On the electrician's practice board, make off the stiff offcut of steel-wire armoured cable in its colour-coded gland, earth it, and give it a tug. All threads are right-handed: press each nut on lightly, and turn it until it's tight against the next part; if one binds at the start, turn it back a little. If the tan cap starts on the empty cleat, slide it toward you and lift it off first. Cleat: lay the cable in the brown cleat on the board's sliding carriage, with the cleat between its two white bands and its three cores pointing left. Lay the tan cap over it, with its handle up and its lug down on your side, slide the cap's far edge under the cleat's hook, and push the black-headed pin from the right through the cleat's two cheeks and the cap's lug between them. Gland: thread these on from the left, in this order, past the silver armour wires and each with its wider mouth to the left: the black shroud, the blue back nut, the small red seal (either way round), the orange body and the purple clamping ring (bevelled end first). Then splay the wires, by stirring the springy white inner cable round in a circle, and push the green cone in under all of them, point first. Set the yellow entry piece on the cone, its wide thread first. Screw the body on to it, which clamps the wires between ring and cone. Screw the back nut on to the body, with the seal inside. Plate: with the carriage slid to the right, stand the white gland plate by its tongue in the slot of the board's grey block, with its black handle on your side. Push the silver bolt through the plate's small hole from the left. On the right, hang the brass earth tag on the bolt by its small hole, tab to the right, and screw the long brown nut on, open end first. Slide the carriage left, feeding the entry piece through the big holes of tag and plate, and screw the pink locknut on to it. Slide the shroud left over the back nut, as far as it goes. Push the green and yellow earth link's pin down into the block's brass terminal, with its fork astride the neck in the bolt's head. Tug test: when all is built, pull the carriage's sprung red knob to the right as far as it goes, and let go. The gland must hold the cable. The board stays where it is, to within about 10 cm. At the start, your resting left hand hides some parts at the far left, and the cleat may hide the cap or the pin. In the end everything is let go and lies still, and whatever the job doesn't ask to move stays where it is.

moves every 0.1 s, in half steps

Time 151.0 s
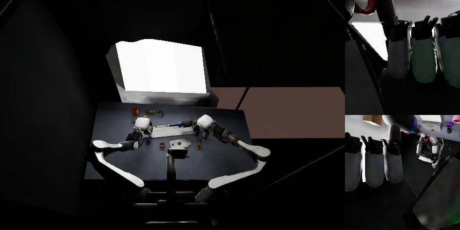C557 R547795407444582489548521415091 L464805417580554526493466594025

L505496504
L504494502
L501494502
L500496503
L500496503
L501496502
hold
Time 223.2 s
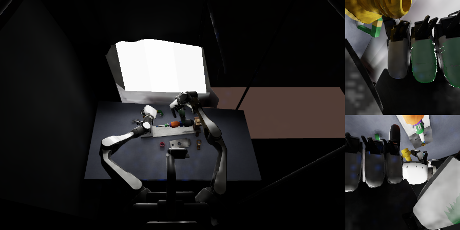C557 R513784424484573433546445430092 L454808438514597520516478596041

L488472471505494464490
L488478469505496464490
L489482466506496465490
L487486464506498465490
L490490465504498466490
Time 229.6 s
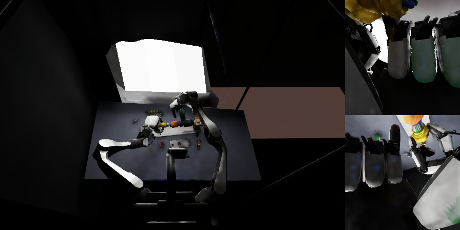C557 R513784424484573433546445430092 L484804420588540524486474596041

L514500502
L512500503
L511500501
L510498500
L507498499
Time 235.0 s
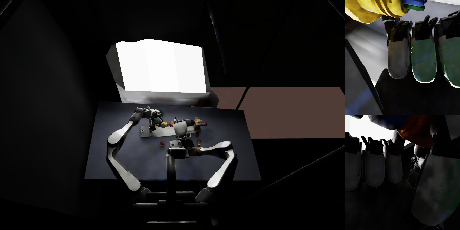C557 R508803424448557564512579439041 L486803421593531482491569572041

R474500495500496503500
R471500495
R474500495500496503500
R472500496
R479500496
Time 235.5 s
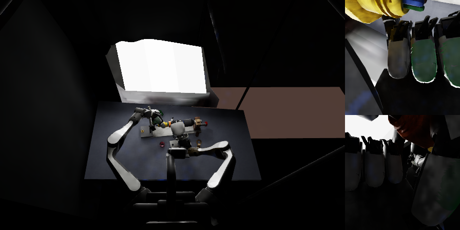C557 R503802423446556563511579439041 L486803421593531482491569572041

R485500497
R488502497
R488500497
R486498495
R486498495
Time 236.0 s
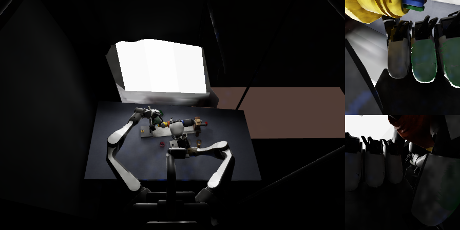C557 R501803423446556563511579439041 L486803421593531482491569572041

R486498498
R486498498
R483498498
R485498497
R485498497
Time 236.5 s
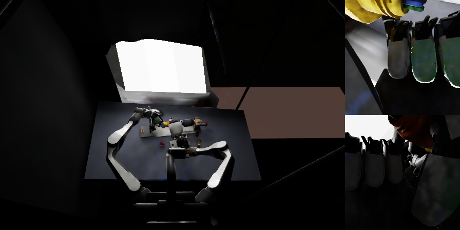C557 R501803423447556564511579440041 L486803421593531482491569572041

R488498497
R488498497
R488498497
R488498497
R489498496
R490498497
R492498496
R493498498
R493498498
R495498496
R496498498
R496498498
R496498498
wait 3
R496498498484498499500 L502500499514500502490
R496500498468498497500 L502500499527500502490
R499496498459498496500 L502500499534500501490
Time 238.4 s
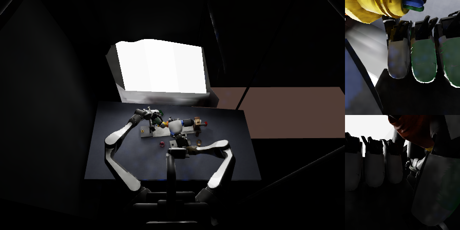C557 R499803423447564555512570430041 L485804421593535486489561578041

R498496497456498496500 L502500499535502503490
R507498499458502495500 L499498498538502503490
R507496499459502496500 L499498498538502503490
R507496499459502496500 L499498498538504503490
R507496499458502498500 L502500499536506505490
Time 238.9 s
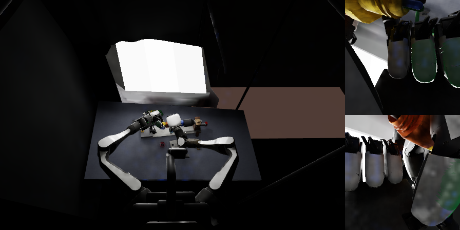C557 R498803423450582529515541410041 L486804421592540498486536592041

R506498498456502499500 L502500496536506505490
R503498498456502499500 L502500496538506506490
R504498499456502499500 L502500499541504507490
R504498499454504500500 L502502499542504508490
R503500500454506500500 L498502501543502510490
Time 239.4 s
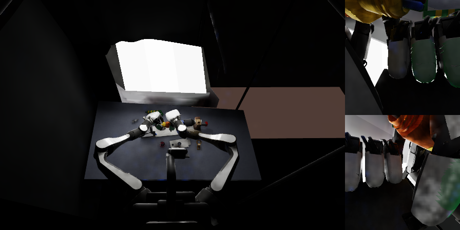C557 R498802422454589500517509402041 L486803421591540507487510599041

R503500500453506501500 L498502501543502510490
R502500499450506501500 L498504501539500508490
R503500500449508499500 L498504501536500507490
R502500499444508500500 L498504501537500509490
R502500499442510500500 L498504501539500508490
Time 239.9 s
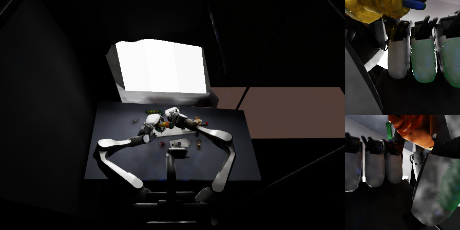C557 R498802423458588477518483403041 L486803421590540519487483598041

R499500498439508499500 L498504501539500508490
R498498497436508499500 L498504501536500507490
R496498495434510500500 L500502500536502507490
R496496495434510500500 L503502500539502508490
R496496495453510501500 L503500500528502506490
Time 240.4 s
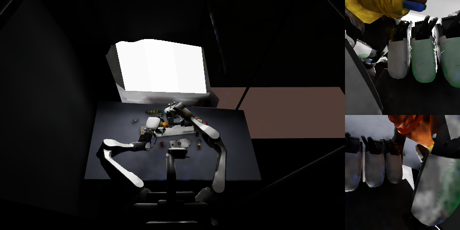C557 R497802423461576447515449415041 L486804421588535531486456589041

R497496492468508502500 L500500500515502506490
R497496492482508503500 L500498500508504507490
R498496491489506506500 L500496500508504507490
R501498492492506506500 L500496500506504505490
R501498492492504506500 L500496500506504505490
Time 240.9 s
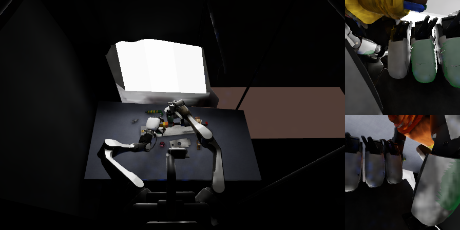C557 R497802423461572443512442419041 L486804422588534533486453587041

R504498492491504505500 L500498500505504506490
R504498492492504503500
R502500493
R504502495
R502502493
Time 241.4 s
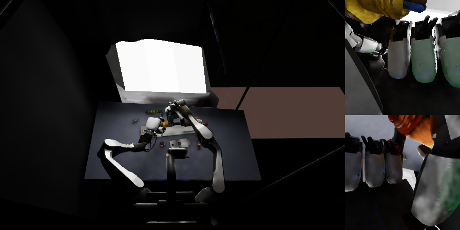C557 R497802423458570442512441420041 L486803422588535532488451586041

R504502495
R502502496
R502502496
R502502496
R502502496
R502502496
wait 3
R502500499500498500524
R502500499500498500524
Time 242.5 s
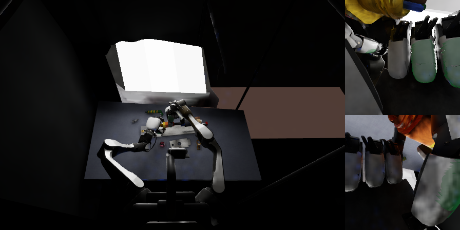C557 R497802423457569441512440421045 L486803422588536532489451586041

R500500497500500500516
R500502503502500499509
R498502504503500500506
R498502504503500500505
R498502504
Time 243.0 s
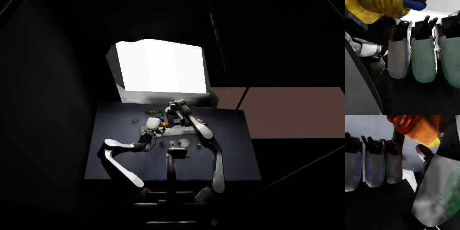C557 R497801422458569441512440421054 L486804421588536532489451587041

R498502504
R498502504517502502500
R498502504531502504500
R508500504541496501500
R516496508542496502500
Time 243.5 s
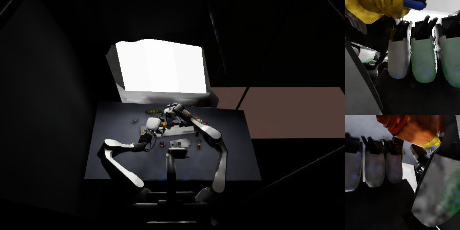C557 R494802421455577454511454412055 L486804422588536532489451587041

R517496509542496502500
R517494509542496502500
R516494508544496501500
R516494508544496501500
R515496506543496500500
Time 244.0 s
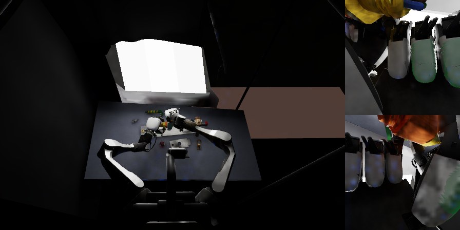C557 R495802421451585481510484402055 L486804422588536532489451587041

R515500506542496498500
R514500505543496497500
R514500505543496497500
R512500503542496498500
R512500503542498498500
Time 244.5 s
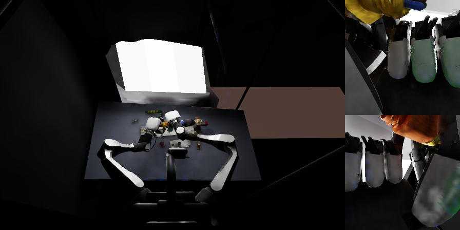C557 R495802421448585510510517402055 L486804422588536532489451587041

R511502504540498497500
R510502503540498497500
R507502502526498498478
R504502502510498497478
R500498503503498498485
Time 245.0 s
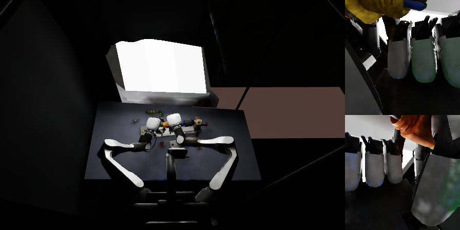C557 R498802422449581528508537408043 L486804422588536532489451587041

R497496502
R497496502
R497498502
R498498501485496497506
R498498501468496495500
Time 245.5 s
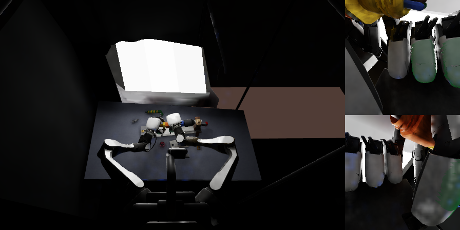C557 R498802422451583526510535407043 L486804421588536532489452587041

R496496501458498498500
R497494502456500499500
R497494502457500500500
R497496502457502500500
R497496502457504500500
